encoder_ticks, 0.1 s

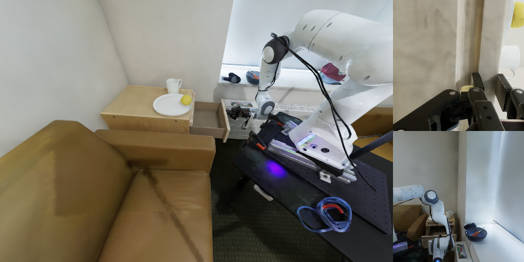R joints -17 81 -21 -107 113 70 -89, 473 -77 123, 71 70 -2, 2 1 100, 21. Camera 95 635 674, 49 -50 -72, -67 -74 6
1850,2967,1814,826,3339,2840,1030,21

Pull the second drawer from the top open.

1843,2973,1817,838,3328,2833,1025,0
